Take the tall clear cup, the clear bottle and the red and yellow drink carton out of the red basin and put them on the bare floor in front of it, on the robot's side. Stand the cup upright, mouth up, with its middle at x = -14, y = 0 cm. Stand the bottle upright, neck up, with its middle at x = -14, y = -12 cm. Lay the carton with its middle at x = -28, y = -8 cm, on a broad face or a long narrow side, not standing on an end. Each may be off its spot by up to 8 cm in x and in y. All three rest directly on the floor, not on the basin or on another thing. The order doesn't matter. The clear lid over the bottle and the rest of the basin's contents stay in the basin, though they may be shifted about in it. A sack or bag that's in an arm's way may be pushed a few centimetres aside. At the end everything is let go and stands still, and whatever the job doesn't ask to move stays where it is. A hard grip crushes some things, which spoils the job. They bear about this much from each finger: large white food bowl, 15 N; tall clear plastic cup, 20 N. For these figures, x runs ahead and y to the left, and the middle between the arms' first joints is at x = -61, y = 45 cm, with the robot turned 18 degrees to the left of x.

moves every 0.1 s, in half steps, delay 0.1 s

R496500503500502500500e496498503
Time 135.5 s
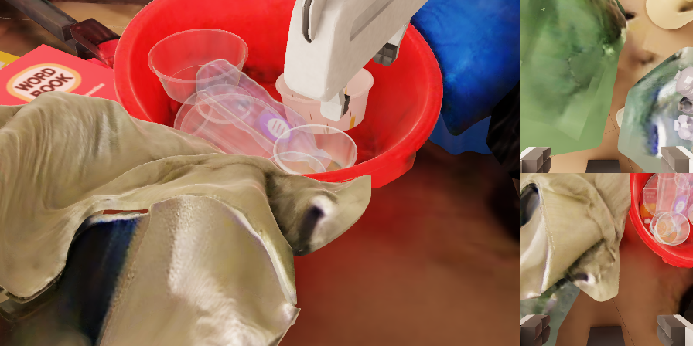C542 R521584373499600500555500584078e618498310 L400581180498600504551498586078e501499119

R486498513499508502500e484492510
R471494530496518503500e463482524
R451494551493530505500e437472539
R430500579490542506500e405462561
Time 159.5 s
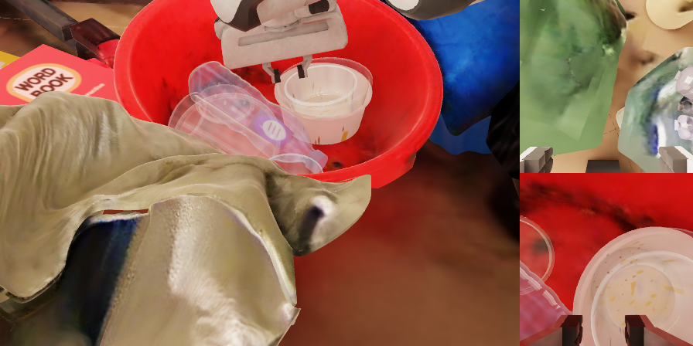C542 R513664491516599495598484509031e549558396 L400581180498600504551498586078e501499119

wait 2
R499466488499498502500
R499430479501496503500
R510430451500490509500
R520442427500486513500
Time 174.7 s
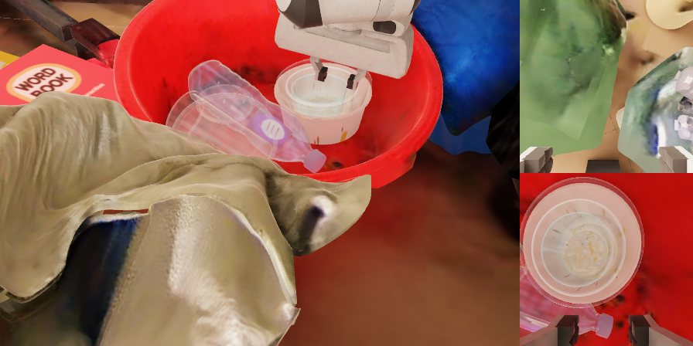C542 R529653470495600502595505471038e559525386 L400581180498600504551498586078e501499119

R499486459504444493505
R499486459504444493507
R498486461505444494505
R500490462505446494507
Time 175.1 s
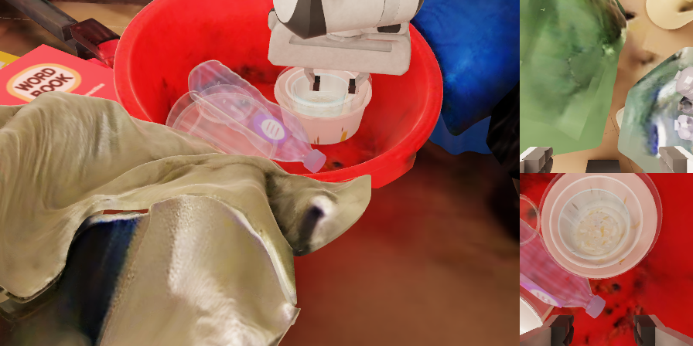C542 R527651464497600502600503498046e560522383 L400581180498600504551498586078e501499119

R500494464505446494505
R502506470506444496505
R502518474506444496500
R506536480509444500500
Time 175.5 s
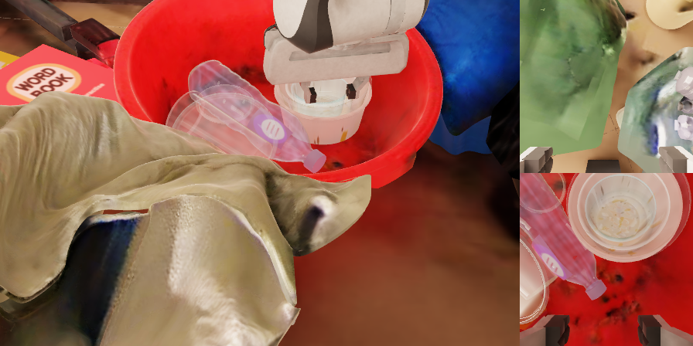C542 R526652458498600503597502526051e561520382 L400581180498600504551498586078e501499119

R507548486509446500500
R508556493510448503500
R505560498508454502500
R503560504508462502500
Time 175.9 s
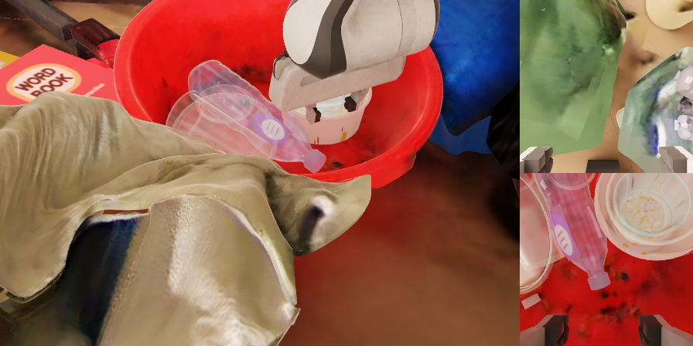C542 R527656454495600505587502550051e563520384 L400581180498600504551498586078e501499119

R500548509506474501500
R499542511506478501500
R497538510506478501500
R497536510506478501500
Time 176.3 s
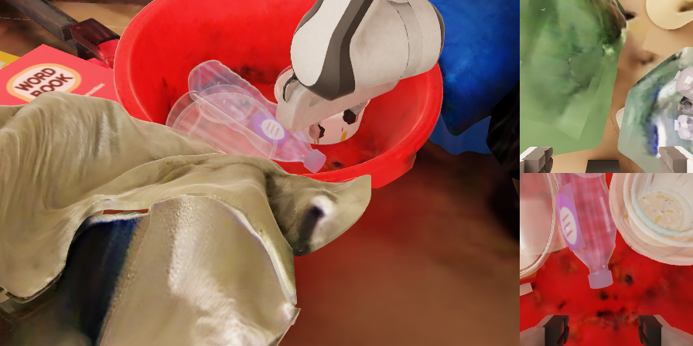C542 R527661453493600507580501559051e564523387 L400581180498600504551498586078e501499119

R500538509506480501500
R500538509504480500500
R501540507504480500500
R500534509504484502500
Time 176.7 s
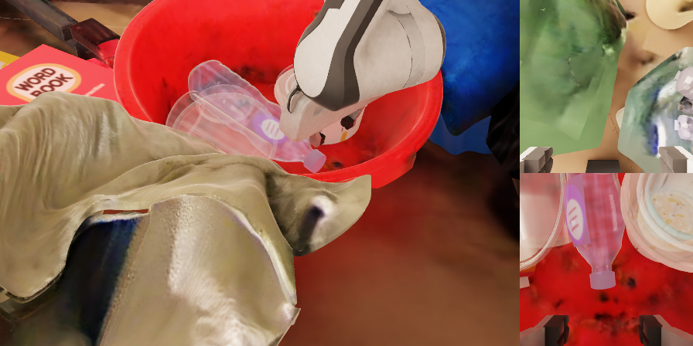C542 R527664453493599507575501566051e564525388 L400581180498600504551498586078e501499119

R499530511504490502500
R498524512504494502500
R498520512504494500500
R498520512503494499500
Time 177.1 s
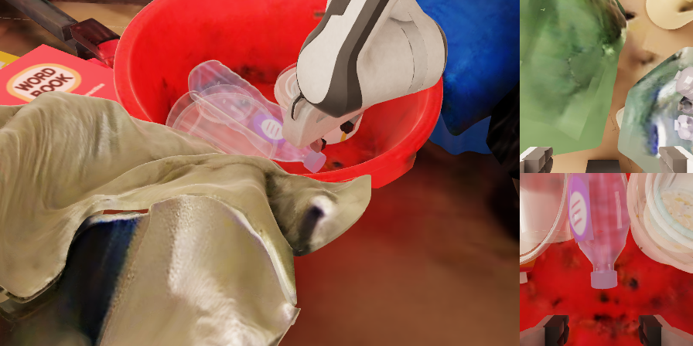C542 R527665453492599507573501568051e565526389 L400581180498600504551498586078e501499119

R498520512
R499518511
R498514512
R495510513
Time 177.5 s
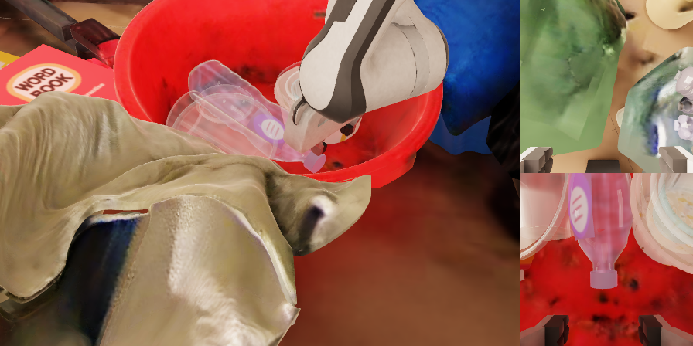C542 R528667453492599508571500570051e565527390 L400581180498600504551498586078e501499119

R495504511
R495500506
hold
hold
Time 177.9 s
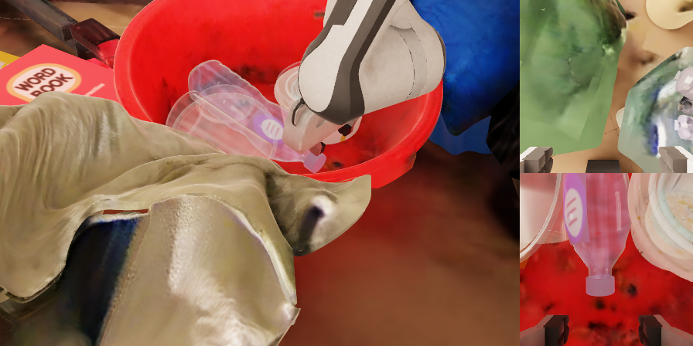C542 R527668454492599509571500570051e565528391 L400581180498600504551498586078e501499119

R502498496
R502498496
R502498496
R502498496
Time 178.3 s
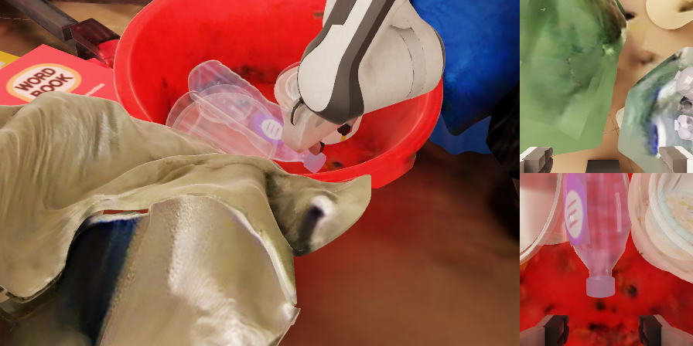C542 R527668454492599509571500570051e565528391 L400581180498600504551498586078e501499119

R502498496
R502498496
R502498496
R502496496
R499518497
R496538498500496500500
R494558499
R492574503502494501500
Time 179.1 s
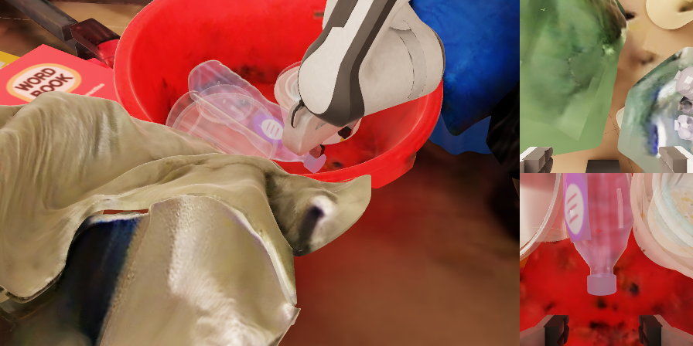C542 R527670453492599507571500571051e564530392 L400581180498600504551498586078e501499119

R489562508504494502500
R489556512504496502500
R490546515505496503500
R490540515505496503500
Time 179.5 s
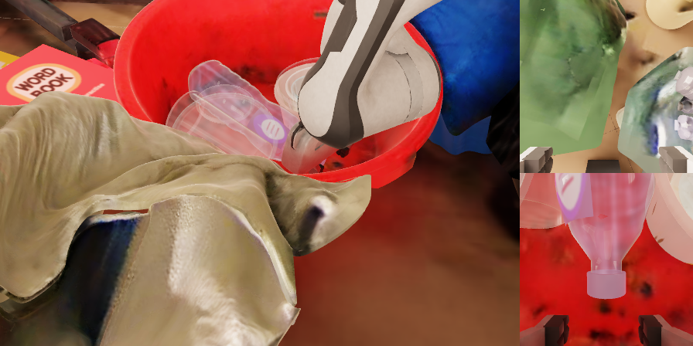C542 R527678452492600506570501571051e563536395 L400581180498600504551498586078e501499119

R492540516505496503500
R493532514504496500500
R489524517
R485518521506496501500
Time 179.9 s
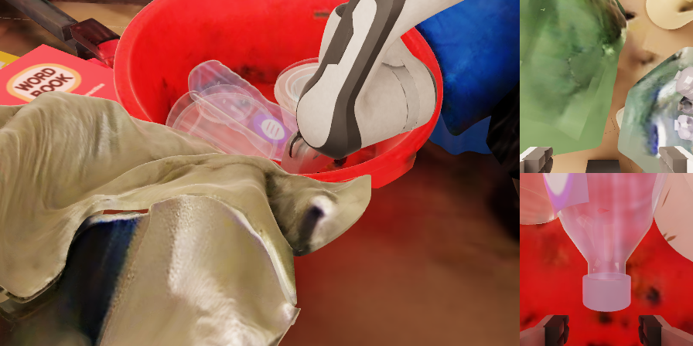C542 R526682453492599506570501571051e563539397 L400581180498600504551498586078e501499119

R485512520506496501500
R483510520
R483512520
R484512519
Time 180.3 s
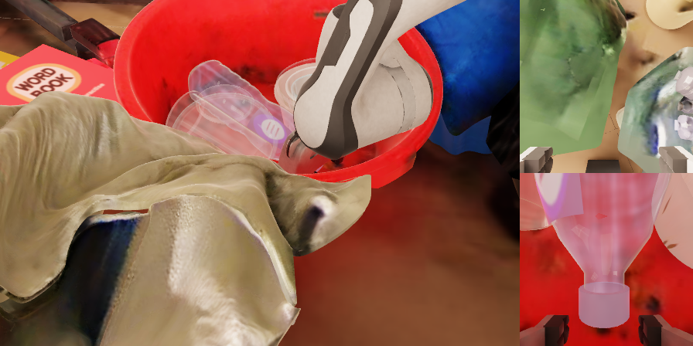C542 R525682455491599507570501572051e562540397 L400581180498600504551498586078e501499119

R485512517
R486512515
R486512515
R486510513
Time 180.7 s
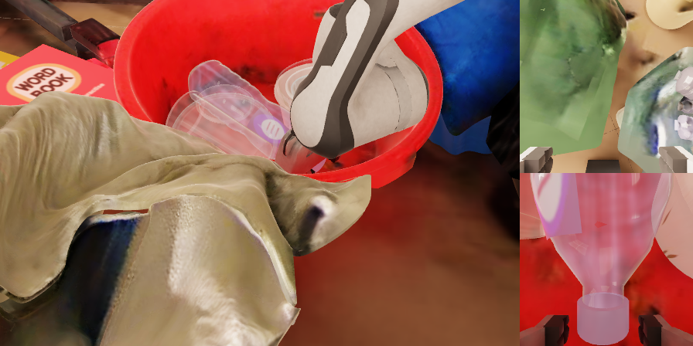C542 R524682456491599508570501572051e562541397 L400581180498600504551498586078e501499119

R488510510501498498495
R491510509501498498495
R491510509501498498492
R491508509503498499492
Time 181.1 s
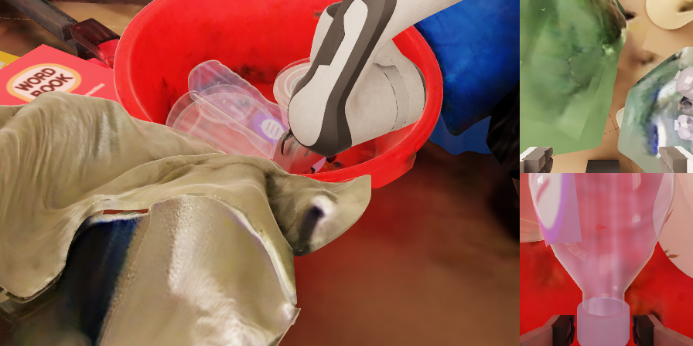C542 R523683456491599507569501572043e561542397 L400581180498600504551498586078e501499119

R492508507503498499492
R495508506503498499492
R495508504501500498495
R498506504500500500492
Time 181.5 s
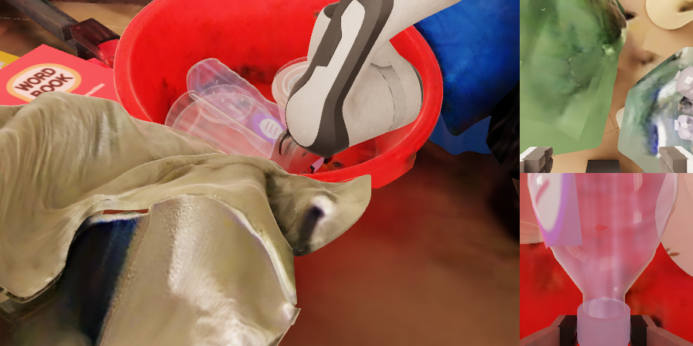C542 R522683457491599508569500572033e561542397 L400581180498600504551498586078e501499119

R500506500500500500495
R501504498500500500495
R501504498500500500506
R501504498
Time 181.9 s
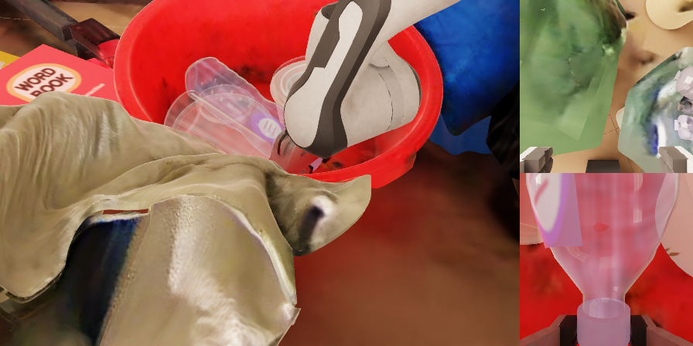C542 R522683458492599509569500573033e560543397 L400581180498600504551498586078e501499119

R501504498
R501504498
R501504498
hold
R503482495
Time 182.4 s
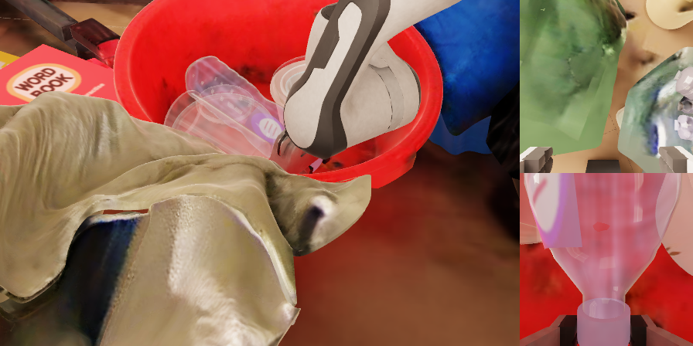C542 R522684457492599508569500572033e560543397 L400581180498600504551498586078e501499119

R504464493
R505444489
R506426488
R508402484
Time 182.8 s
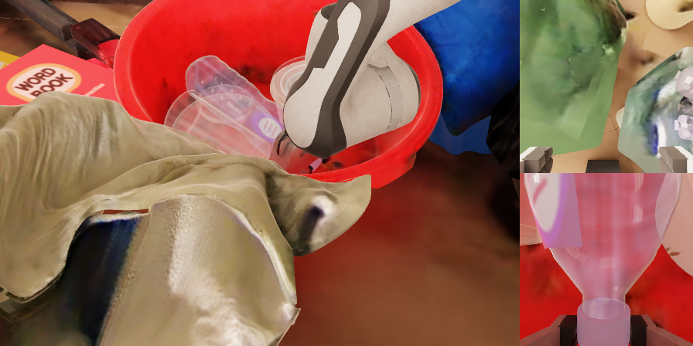C542 R522683458491599509569499572033e560541397 L400581180498600504551498586078e501499119

R511380479
R513348475
R515324472
R516354470
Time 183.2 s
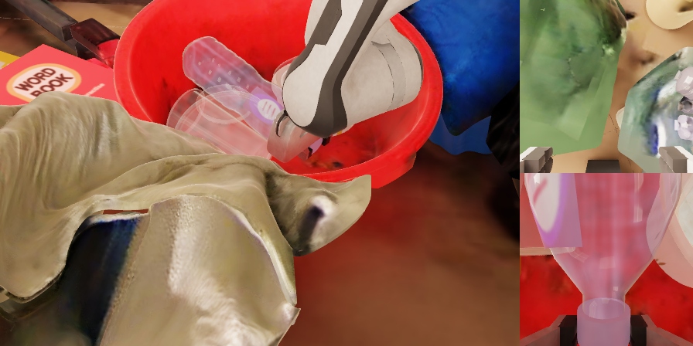C542 R521670459492599510569499573033e562533393 L400581180498600504551498586078e501499119

R521346468
R524344467
R525376470
R525410470
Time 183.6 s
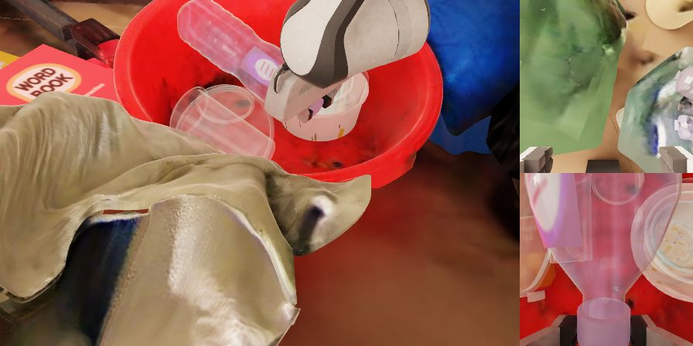C542 R520652458492599509569499572033e565522386 L400581180498600504551498586078e501499119

R525444470
R524468472
R522476475
R520474479
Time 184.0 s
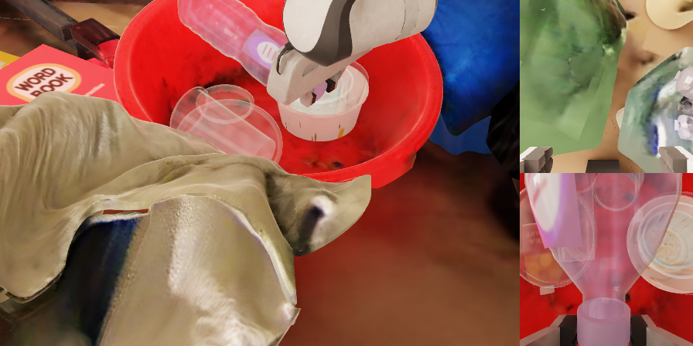C542 R522649457492599509569499572033e567517383 L400581180498600504551498586078e501499119

R517470484
R513472489
R506478492
R500488496
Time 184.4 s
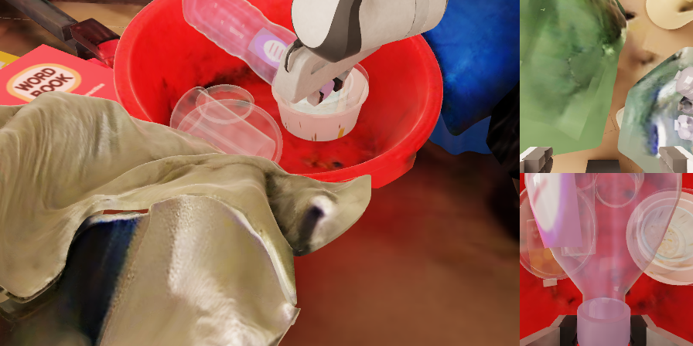C542 R524645455491599509569500573033e569515381 L400581180498600504551498586078e501499119

hold
R496506503
R498508504
R497508505
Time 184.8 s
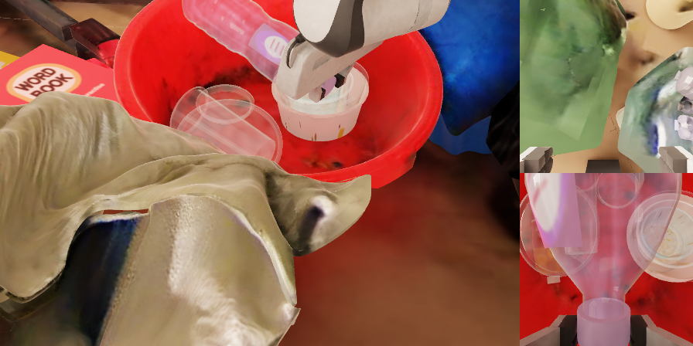C542 R524644454491599508569500573033e570513380 L400581180498600504551498586078e501499119

R497508505
R497508505
R497508505
R497508505
R497508505
R497506505
R496504507
R496502507
R496500507
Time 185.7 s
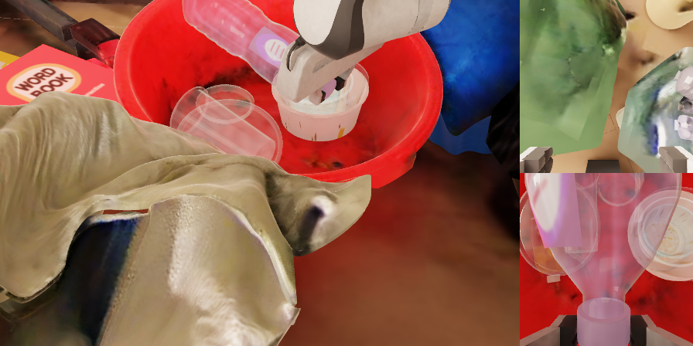C542 R524645454492599508569500573033e570514380 L400581180498600504551498586078e501499119

R497500505
R498500504
hold
hold
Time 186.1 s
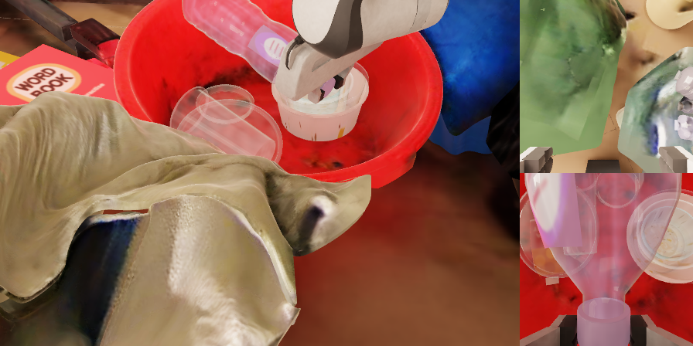C542 R524645455491599508569500573033e570514380 L400581180498600504551498586078e501499119

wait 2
R514454494488502489500
R532410490476504476500
R546364485467504467500
R554330483467506463500
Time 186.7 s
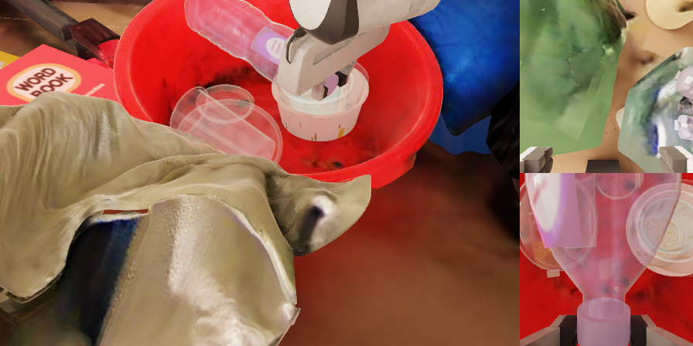C542 R526639454500600498569502572033e570512378 L400581180498600504551498586078e501499119

R541362481478504473500
R548370473479504471500
R556380466474504467500
R569374457466504460500
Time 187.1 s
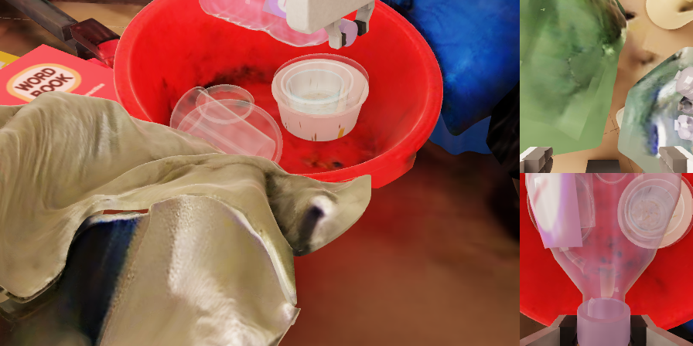C542 R531619452513598483570503571033e572506370 L400581180498600504551498586078e501499119

R577364456466504458500
R585364449467504456500
R589370440468504457500
R597380426469504455500
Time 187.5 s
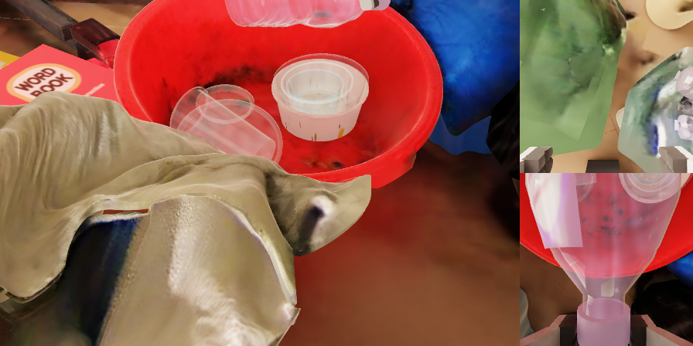C542 R541600444529588462572505569033e574503366 L400581180498600504551498586078e501499119

R602386415467504454500
R607392406467504454500
R609394403467502456500
R609396398467502456500
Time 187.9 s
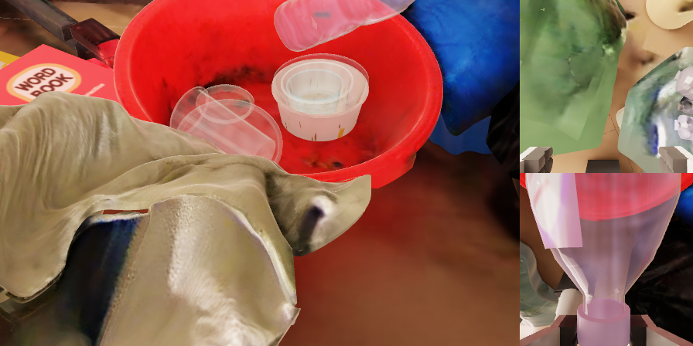C542 R553585432544571445575505566033e575501363 L400581180498600504551498586078e501499119

R610396395466502458500
R605412401467500458500
R598426406468498461500
R577448429475496469500
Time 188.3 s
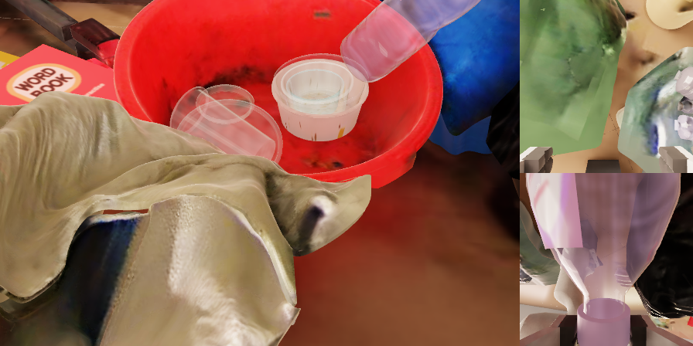C542 R565573419554550432577503563033e577499360 L400581180498600504551498586078e501499119

R562478444474496468500
R552500457470496467500
R538534475466494462500
R522562496464494461500
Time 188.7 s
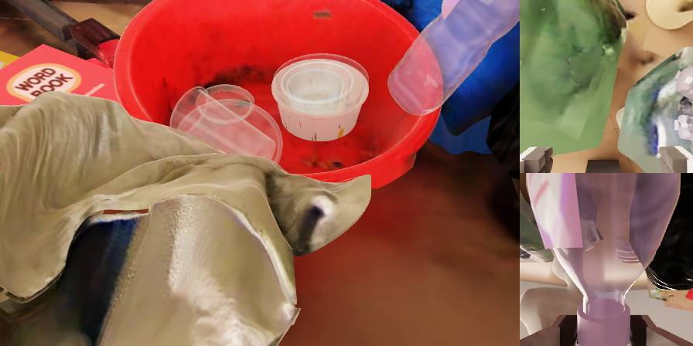C542 R570571412558533426578503563033e576500361 L400581180498600504551498586078e501499119

R514564507468496466500
R510572516473496466500
R507572522476496468500
R506556523481496472500
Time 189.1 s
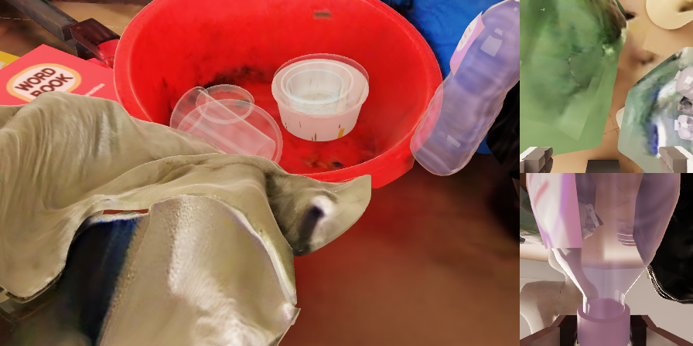C542 R570585412562515423577504563033e571507371 L400581180498600504551498586078e501499119

R507560522485496477500
R508564520490496479500
R509552518493496483500
R510560516496496487500
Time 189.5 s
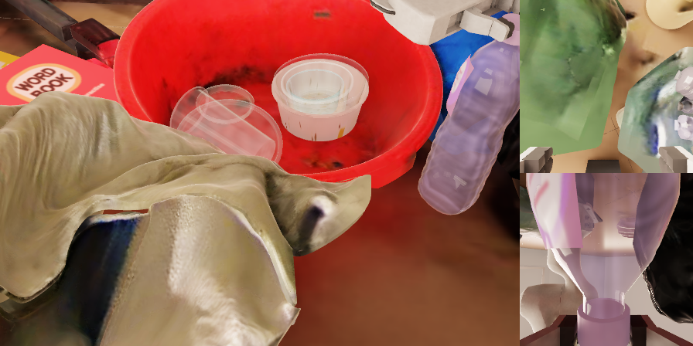C542 R569596413563504422578503563033e566515380 L400581180498600504551498586078e501499119

R511568514497496487500
R511560513501498489500
R511564513499498488500
R510564512498498490500
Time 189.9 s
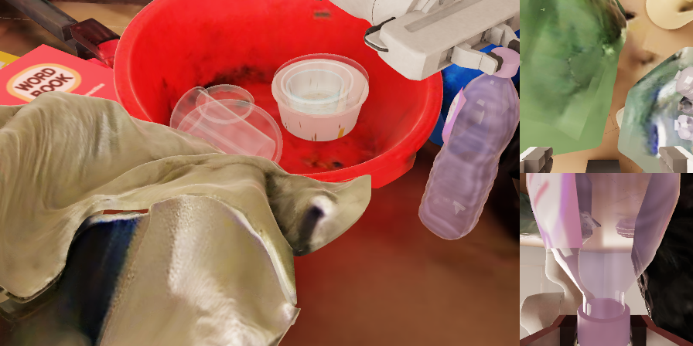C542 R569607414564502423577502564033e564522385 L400581180498600504551498586078e501499119

R508562511500498491500
R507542508500498491500
R507534508500498491500
R507528508501500494500
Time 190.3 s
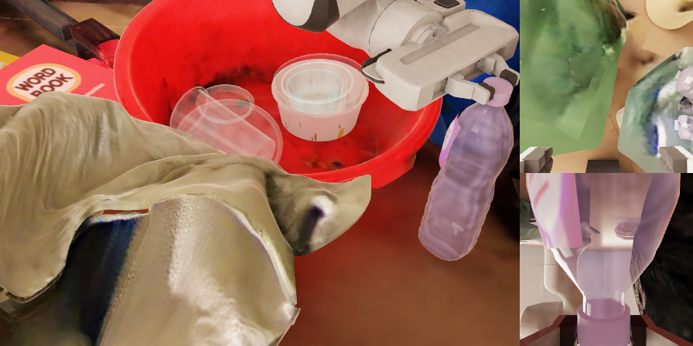C542 R569616414564499423577502564033e562527389 L400581180498600504551498586078e501499119

R507524508501500494500
R507520508503500495500
R506518505503500495500
R506516505
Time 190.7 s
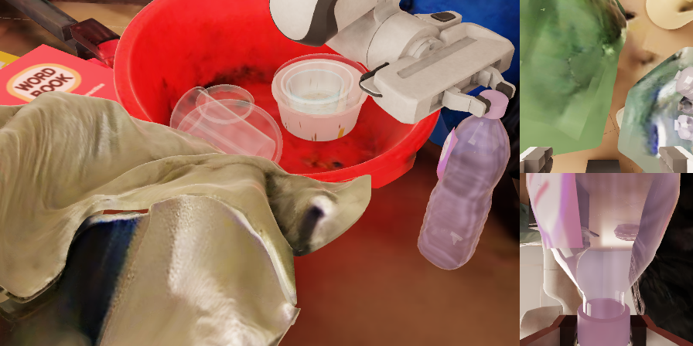C542 R570620415564499423577502564033e561530391 L400581180498600504551498586078e501499119

R506512505
R506512505
R506512505
R505512503
